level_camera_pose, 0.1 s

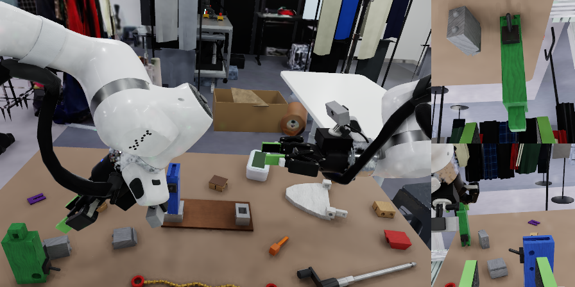R 137 340 571, -100 1 -1, -1 3 100, 48. L -256 422 438, -71 70 -4, 8 2 -100, 48. Camera 593, 3 49 87, 100 -6 0
R534585393400501499499503600048 L436606360429570496508502400048

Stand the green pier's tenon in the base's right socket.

R533585393400501499499502600048 L434608359430571495509502400048
